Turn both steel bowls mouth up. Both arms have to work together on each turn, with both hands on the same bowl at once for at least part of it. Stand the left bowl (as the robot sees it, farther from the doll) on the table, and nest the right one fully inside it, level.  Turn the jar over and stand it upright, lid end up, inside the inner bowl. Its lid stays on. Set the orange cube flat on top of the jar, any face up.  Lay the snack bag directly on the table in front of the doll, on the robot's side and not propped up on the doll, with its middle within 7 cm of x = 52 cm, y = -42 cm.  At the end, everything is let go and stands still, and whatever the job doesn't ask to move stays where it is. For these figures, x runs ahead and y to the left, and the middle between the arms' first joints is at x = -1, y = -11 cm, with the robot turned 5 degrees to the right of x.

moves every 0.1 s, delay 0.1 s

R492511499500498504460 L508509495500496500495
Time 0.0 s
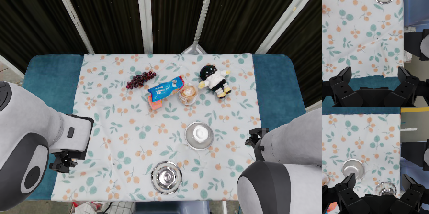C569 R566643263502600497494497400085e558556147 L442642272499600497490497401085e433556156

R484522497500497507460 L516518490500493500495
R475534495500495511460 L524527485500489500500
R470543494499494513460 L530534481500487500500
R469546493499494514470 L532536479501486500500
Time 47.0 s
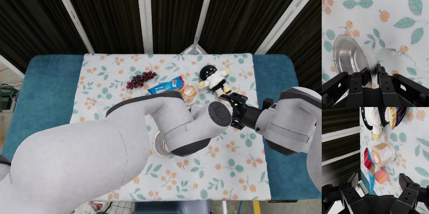C569 R560678321436553556517581444076e565556217 L521694284477597496595522479009e453563235

R498496511509496497500 L474524502508499526491
R500500507505498498500 L477526502507499524491
R502502503503499499500 L484525504506499519491
R502502502 L487524505505499515491
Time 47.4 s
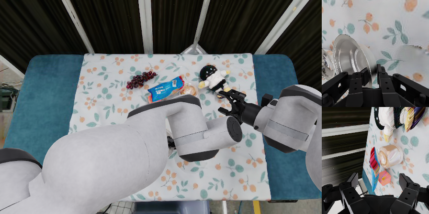C569 R559676324435549558522585452076e565556218 L512697281453588501587546481009e459566236

R502502502 L489522507505499513491
R503501501 L489519508505499512491
R503501501 L491518508505500511491
R503501501 L493516508504500509491
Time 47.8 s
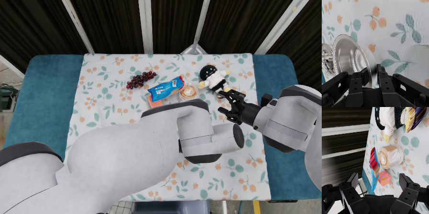C569 R559676324435549558523586453076e565556219 L509700280444583502581556483009e463569238

R502500501 L494516507504501509491
L493516507505501509491
L493516507505501509491
L495515507504501507491
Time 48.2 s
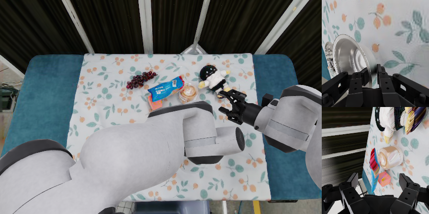C569 R560677325435549559523586454076e565557219 L506702280437578503576562484009e466571240

L498513508504501504491
L499512509504501503491
L499510509504501502491
L499510509503501502491
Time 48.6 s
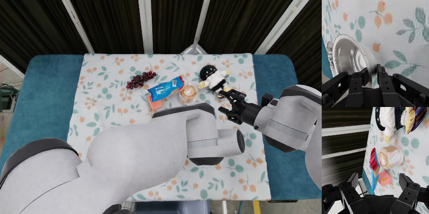C569 R559676325435549559523586454076e565557219 L505703279434575503574566485009e467573241

L500510509503501502491
L500510507503501502491
L501508504
L501505501
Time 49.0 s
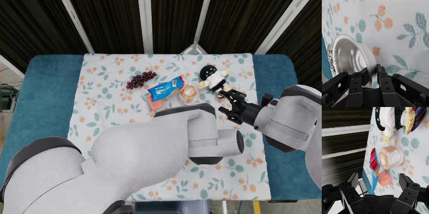C569 R560676325435549559523586454076e565557219 L505705281433574506573567486009e468574242

hold
L500498500
L499497501
L499497500
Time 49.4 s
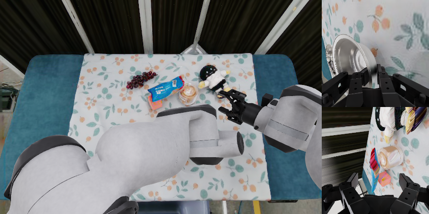C569 R560676325435549559523586454076e565557219 L505706281432573506572568486009e469576243

L499497500
L498497500
L498497500
L499498499
L499498499
L499498499
L498500499499500497491
L498503500499500494491
L497506499499499492491
L497509499499500490491
L497511497499500491491
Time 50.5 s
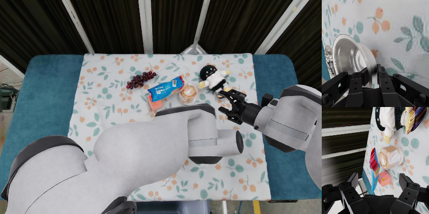C569 R560676325435549559523586454076e565557219 L505706282434575507574566487009e468575242

L497512497499500493491
L498511496499500495491
L500509497499501496491
L501507498499501496519
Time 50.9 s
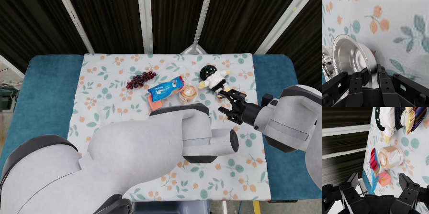C569 R560676325435549559523586454076e565557219 L504709282437578506577563487009e467575243

L501507498499501496519
L501506499499500496518
L501506499499500496509
L501506499499500497500
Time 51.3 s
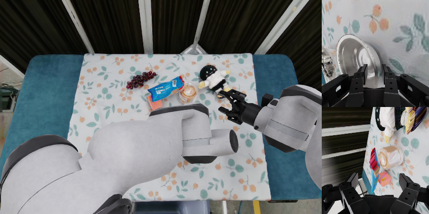C569 R560676325435549559523586454076e565557219 L504709282438578506577563487028e467575243

L500505498
L499503498
L500502499
hold
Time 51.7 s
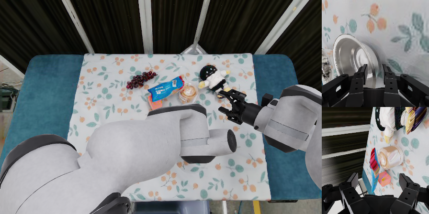C569 R560676325435549559523586454076e565557219 L504710282439579505578561487028e466575243

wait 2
L503498499501501501500
L506495498502501503500
L509492498503502505500
L512489498504502507500
L513487498505502509500
L513486500506501510500
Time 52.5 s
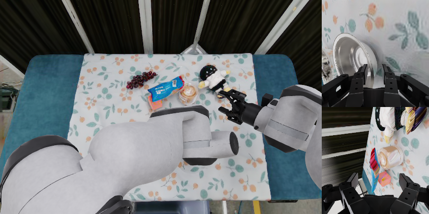C569 R560676325435549559523586454076e565557219 L506710281439579506578561485028e467574242

L510490502505500508500
L506494503504499506500
L503497504503498505500
L501499505503498505500
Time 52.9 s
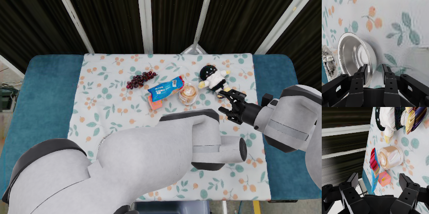C569 R560676325435549559523586454076e565557219 L509707280436576510574565485028e470574241

L501499504502498505500
L502499503502498504500
L503500502502499503500
L503501501
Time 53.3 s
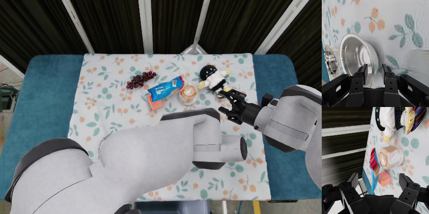C569 R560676325435549559522586454076e565557219 L508706281434574510573567486028e470575241

hold
hold
hold
L499499501
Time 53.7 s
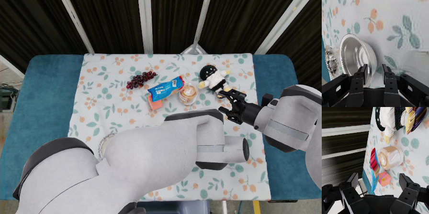C569 R560676325435549559522586454076e565557219 L509707281433573511572568488028e472577241

L499498500
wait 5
L496499500
L492499500
L491499500
L490499500
L492498500500500500472
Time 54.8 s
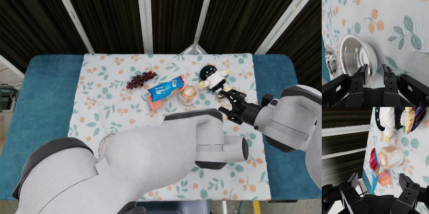C569 R560676325435549559522586454076e565557219 L509707281432573511572569488028e472577242

L494498500500500500472
L495498499500500500476
L495498499500500499486
L495498499500500499494
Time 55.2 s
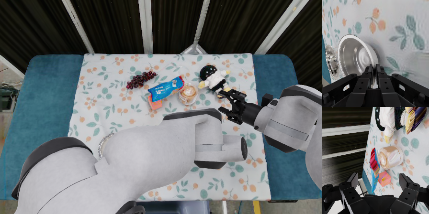C569 R560676325435549559522586454076e565557219 L508707281432573511572569488006e471577242

L496498499500500499494
L498498500500500499494
hold
hold
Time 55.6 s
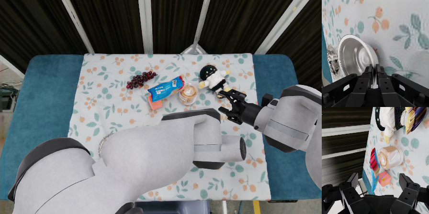C569 R560676325435549559522586454076e565557219 L506706281432572511571569489006e471576241

L502502499
L501502499
L501502499
hold
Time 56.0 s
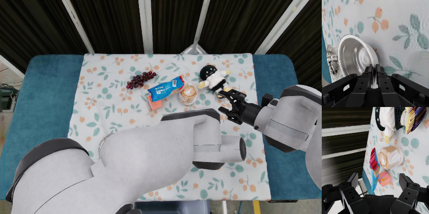C569 R560676325435549559522586454076e565557219 L506706281432573511572569488006e471575241

L498489500
L495477500
L489464499
L483454497
L481453495
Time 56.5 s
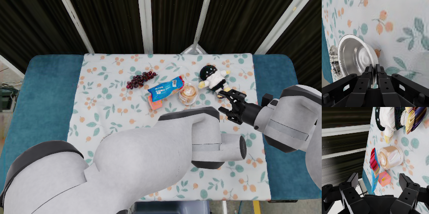C569 R560676325435549559522586454076e565557219 L506703282433573511572568489006e469573239

R491503501 L470461493
R483505503 L461470491
R477507504 L456478490
R467511507 L453487490
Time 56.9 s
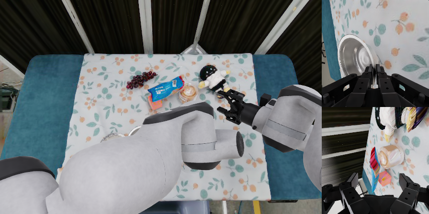C569 R557677325435549559522586453076e564557219 L497691283433573512572568489006e463564231

R461514508 L452493490
R460517509 L453496490
R458520510 L454497491
R459522511 L456496493
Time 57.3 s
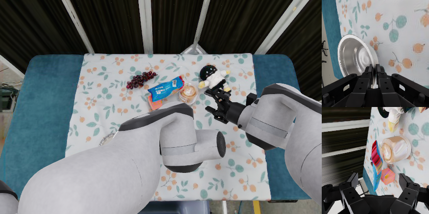C569 R547678326435548559521586453076e561557220 L485689281432573511572569489006e457559226

R459522513 L459495495
R462521515 L467495497
R467519517 L475495498
R474517517 L482496500
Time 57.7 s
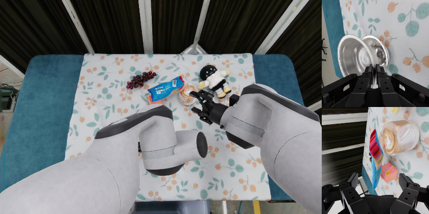C569 R531682327435548558521585452076e557559223 L472689279432573509572568489006e453555220

R480516516 L487497501501503501494
R485514515 L490497502501503501494
R489513514 L494498503
R491512514 L497498504
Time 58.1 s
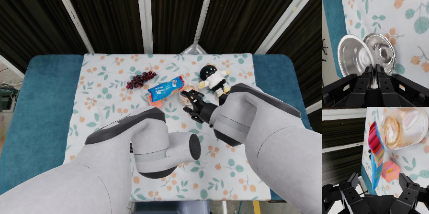C569 R524685328434549558521585452076e554560225 L467689278432573509572568489006e451554217

R492511513 L499498504
R492511513 L500498504
R492511512 L500499504
R492511512 L500499504
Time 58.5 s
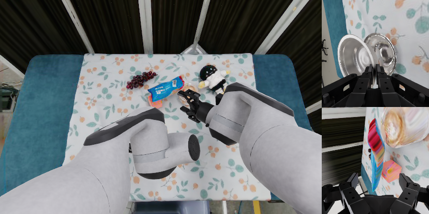C569 R521686329435549558521585452076e553561226 L467688278432573510572568489006e451553216

R494510512 L500499503
R497509512
R499508511
R501508511
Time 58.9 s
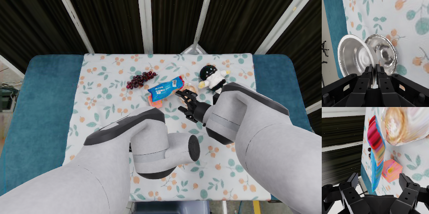C569 R519687329435549558521585452076e552562227 L467688279432573511572569488006e451553216

R501508510
R501507509
R500506506
R500503504
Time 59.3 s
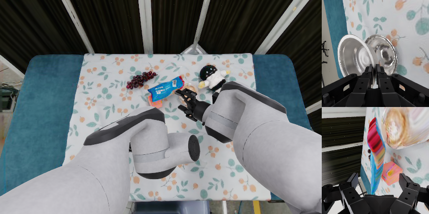C569 R519688331435549558522586453076e552563228 L467688279432573511572569488006e451553216

hold
hold
R500497499
R500498498
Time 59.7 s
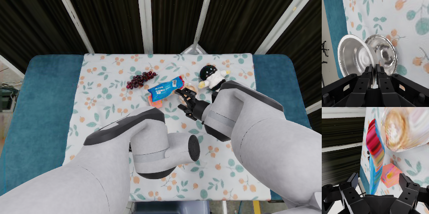C569 R519689332435549559523586454076e551564230 L467688279432573511572569488006e451553216

R500498498
R500498498
R500498498
R500498498
R500498498
R500498498
R494503504 L499512499498500496494
R487508509 L499524498497501493494
R480515516 L498530497497501493494
R475522523 L496533496497500495494
R476526525 L497531495497500497494
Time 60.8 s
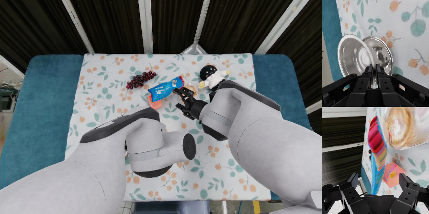C569 R516689334435548559521586454076e550565231 L467692280437577511575564486006e451554218

R478528526 L500528496
R483526524 L501522496
R486522522 L502517497
R491518518 L501511498501498500514
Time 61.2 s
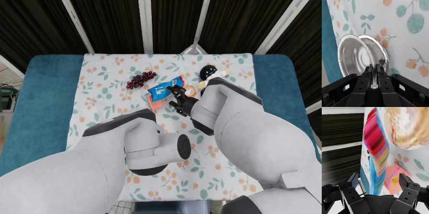C569 R509694338435548559521586454076e547569236 L466698279438578509576562483006e451556222

R494514514 L500507500501498500514
R496511511499500498460 L499504500502498500513
R498509508499500499460 L498503501
R499508507499500499460 L504497499
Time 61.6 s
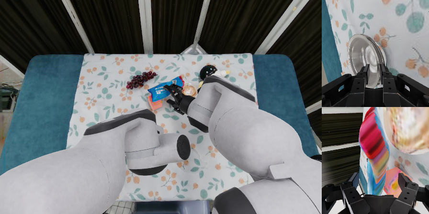C569 R508696341435548559522586454067e546572238 L466699279438578509576563483020e451556223

R499507506499500499460 L509491498
R499507505499500499460 L514484497
R499507505499500499460 L519478495
R499507504499500499467 L513475492500497495540
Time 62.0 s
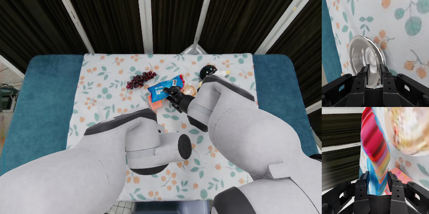C569 R508696342435548559522586454033e546572239 L468698280439579510577562484020e451555222

R499507503499500500467 L506473490498497491540
R500506501499500500467 L493476490498496484540
R501506499 L482481490498495478540
R502492497 L472485489498494475540
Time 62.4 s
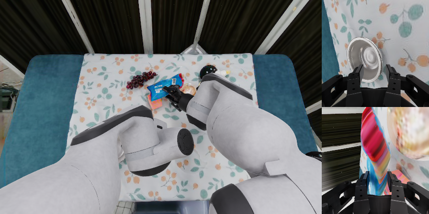C569 R507697343435548559522586454033e545573239 L471692280447585508583553485046e449552214

R502479496 L468487488498494474534
R507465492 L471489488499495476525
R510452487 L476490487500496478515
R512443483 L482492488500496481506
